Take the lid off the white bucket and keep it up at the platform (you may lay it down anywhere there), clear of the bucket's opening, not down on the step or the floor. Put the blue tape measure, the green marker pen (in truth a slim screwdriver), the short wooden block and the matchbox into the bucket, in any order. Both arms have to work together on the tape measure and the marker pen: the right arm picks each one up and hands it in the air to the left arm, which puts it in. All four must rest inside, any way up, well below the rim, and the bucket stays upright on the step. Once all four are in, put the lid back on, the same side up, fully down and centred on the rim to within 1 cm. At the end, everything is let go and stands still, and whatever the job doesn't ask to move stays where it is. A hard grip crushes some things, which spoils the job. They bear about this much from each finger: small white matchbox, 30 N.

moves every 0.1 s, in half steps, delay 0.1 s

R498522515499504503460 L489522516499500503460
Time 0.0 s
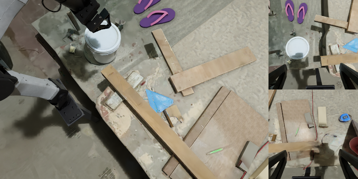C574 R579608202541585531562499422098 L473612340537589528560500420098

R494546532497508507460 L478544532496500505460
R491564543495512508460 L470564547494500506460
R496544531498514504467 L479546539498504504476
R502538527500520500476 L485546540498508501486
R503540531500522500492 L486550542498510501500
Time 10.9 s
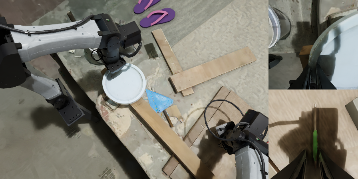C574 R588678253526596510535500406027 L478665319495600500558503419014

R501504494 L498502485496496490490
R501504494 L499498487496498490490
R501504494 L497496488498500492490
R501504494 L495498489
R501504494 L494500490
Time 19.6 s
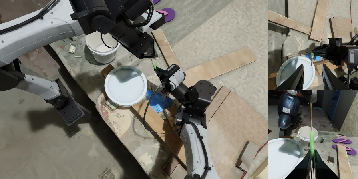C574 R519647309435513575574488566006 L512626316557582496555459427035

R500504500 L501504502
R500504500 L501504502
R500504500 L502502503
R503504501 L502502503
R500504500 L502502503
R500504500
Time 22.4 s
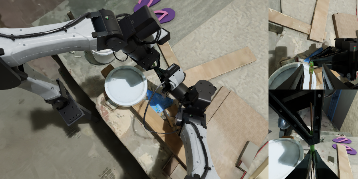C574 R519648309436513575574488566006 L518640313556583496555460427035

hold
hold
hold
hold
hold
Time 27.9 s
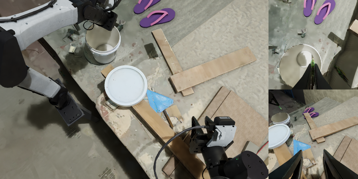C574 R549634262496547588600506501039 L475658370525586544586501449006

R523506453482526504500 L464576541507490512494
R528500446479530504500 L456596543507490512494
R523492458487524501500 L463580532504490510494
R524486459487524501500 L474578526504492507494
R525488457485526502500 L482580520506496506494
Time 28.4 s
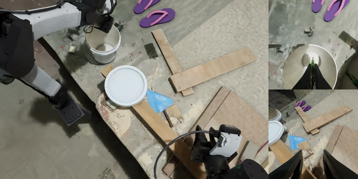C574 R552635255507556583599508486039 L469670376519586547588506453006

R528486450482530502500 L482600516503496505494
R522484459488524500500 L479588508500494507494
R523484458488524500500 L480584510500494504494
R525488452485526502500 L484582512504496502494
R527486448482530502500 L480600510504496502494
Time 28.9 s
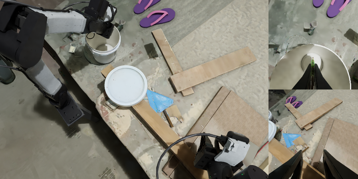C574 R555634249517563576596507472039 L468682378519585549588507453006

R520484457488524500500 L480586503500496504494
R519486455487524501500 L483576503
R520488452487524501500 L487562510
R523486453486526499500 L485568507
R520486457487524498500 L479574496
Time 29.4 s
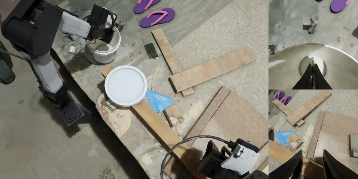C574 R558632243527569567591505458039 L467695380519585550588508454006

R514488466490518499500 L482556494
R514488466491516501500 L485546495
R514486466491516501500 L486540497
R515486467493516500500 L483546492
R512486469492516498500 L480550486495496503494
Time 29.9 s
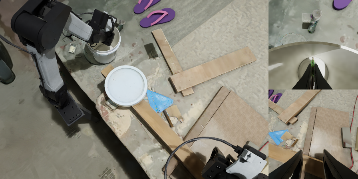C574 R561631238533573559586503449039 L467701381519584551588509454006

R512490469492516498500 L479550485493496504494
R512488469493516500500 L480548486493496504494
R513486471493514500500 L482548485494496506494
R510486475494512499500 L482542485496496505494
R507490481496508498500 L483536487496496505494
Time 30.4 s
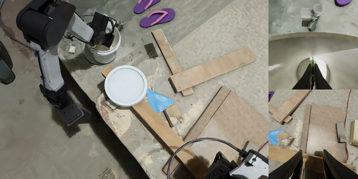C574 R562631235537576554582501442039 L466705381518584551588509454006

R505494485497506499500 L484530486495498503494
R503494489 L484528486495498503494
R503492489 L484528486495498503494
R504492491 L483528487495496503494
R504492491 L485526488495496503494
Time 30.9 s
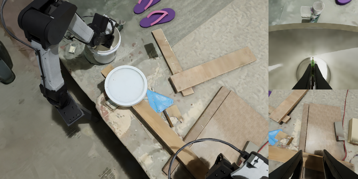C574 R563631234538577552581501441039 L466706381518584551588509454006

R501492494 L489518490495498503494
R501494497 L494508494
R499494498
hold
hold
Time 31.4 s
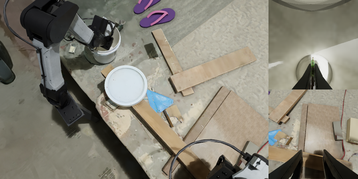C574 R563630233539577551580500440039 L464709379517585550589509455006

hold
hold
hold
R501502502500498500540 L499500498500500500540
R501502502500498500540 L499500498500500500540
R501502502500498500524 L499500498500500500540
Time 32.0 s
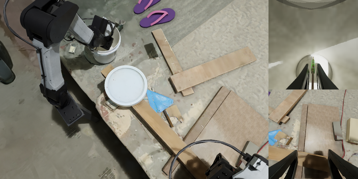C574 R563629233539577551580500440058 L464709379517585550589509455016

L500498500500500500522
L501498502500500500515
L501498502500500500505
hold
hold
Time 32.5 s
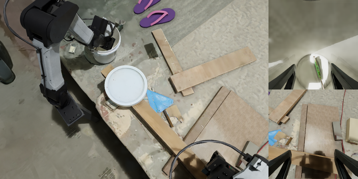C574 R563629232539577551580500440081 L464710379517585549589509455065

hold
R516508492498510501500 L504468500
R536516482499522503500 L507438500
R551522476498530504500 L512408504
R542522481498526504500 L515416509
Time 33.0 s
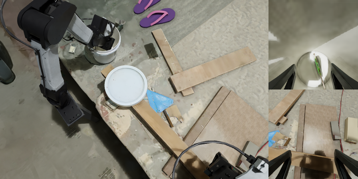C574 R565629231540577550578500438081 L463709378516587547589509454065

R544526480498528504500 L515418509
R546528476498532504500 L512424500
R557532470498538504500 L513412494
R544530476498530504500 L514420501
R544532476498530504500 L514416501
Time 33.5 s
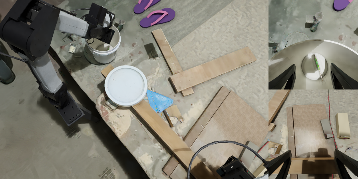C574 R575632227547578542565501424081 L465691379517585549589509454065

R547534473498532504500 L511418495
R556538468496538505500 L511408495
R543534474496530505500 L512418500
R543532474498532504500 L514416496
R548528471497534502500 L514418489
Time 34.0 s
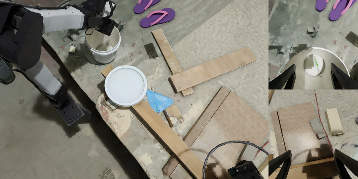C574 R583636224552579533552502415081 L467677380517585550589509454065

R559532466497538502500 L518406487497496499500
R546526472497530502500 L514416492
R547520473498532501500 L521422477495494496500
R553514475501534497500 L528434457490492495500
R566516469499540498500 L541428444486492492500
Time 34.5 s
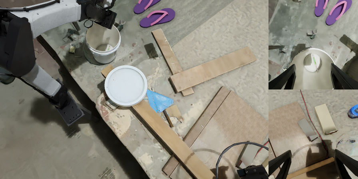C574 R592642219554581521535501406081 L470664378517586548589507455065

R551512476499532498500 L530438458491492494500
R551510476501532497500 L531452451488488491500
R552510473500534496500 L535468439484484489500
R564516467498538497500 L547472424478484488500
R552514473498532497500 L539470441485486488500
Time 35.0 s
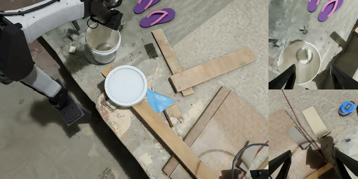C574 R602646215556582511517501401081 L478658368519590539591499458065

R550516471498532497500 L538470444486484485500
R552514470498534497500 L543474436483484484500
R565518465498540497500 L551476426480482482500
R552516470498532497500 L546474441485486483500
R549518470498532497500 L544476442483484484500
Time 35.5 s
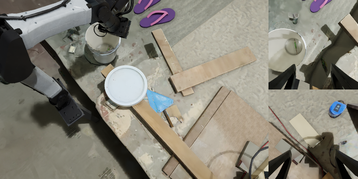C574 R611649211557582501500501400081 L485657358520593531593491465065

R552518466498534497500 L547478436483484484500
R566520462497540495500 L555476426481482484500
R550520467495532496500 L547480438484486486500
R547522466495534496500 L543482441483484487500
R551520464495534496500 L546484437480482491500
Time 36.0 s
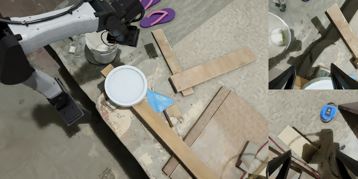C574 R622654206557582490481501402081 L495655344525594522594481473065

R565522460495540496500 L554486427478480490500
R548522463493532497500 L545490440481486493500
R540528462493534500500 L541496440479484496500
R539530460493536500500 L540498435478482499500
R553534456493540500500 L553494425478480499500
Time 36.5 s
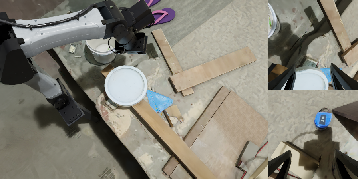C574 R633657202556580480464502407081 L503654334528595515595475483065

R536532459491532501500 L543496436483484499500
R528540457490534504500 L538496436481482500500
R525542457490536504500 L538496436480480503500
R537548454491540501500 L548496426477480505500
R523544458492532502500 L538496436482486504500
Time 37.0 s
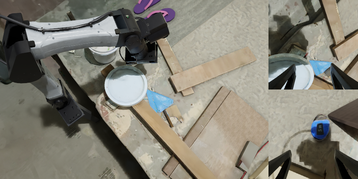C574 R644662197553579470448503415081 L512654322528596507596473494065

R502532466490524504500 L533498435481484507500
R489516479491514505500 L534498432480482510500
R490506487490510504500 L543498422479480511500
R491508489490508504500 L532500433483484510500
R490512487490506504500 L526502432482484513500
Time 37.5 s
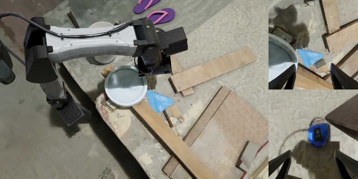C574 R647665194551579465440503420081 L521654311526597500597474503065

R489516490491504505500 L526500432481482514500
R491512494495502503500 L537500423479480515500
R493510497 L525502433482484513500
R496506500 L520508429480484517500
R496506500 L520512429479482520500
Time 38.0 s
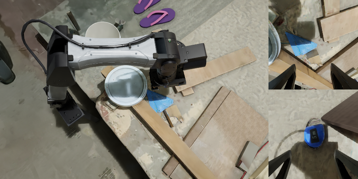C574 R647666192549578461437500422081 L531654298522597492597479514065

R496506500 L529514426478480518500
R496506500 L520516434481484519500
R498504501 L505526443481486519500
L498528459483486518500
L495532465484488517500
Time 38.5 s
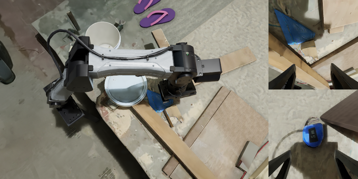C574 R646667192548578460437499422081 L538657288517597484596487524065

L498530471487490513500
L499526472488492512500
L500520474489492509500
L502520473491494508500
L502518473491494508500
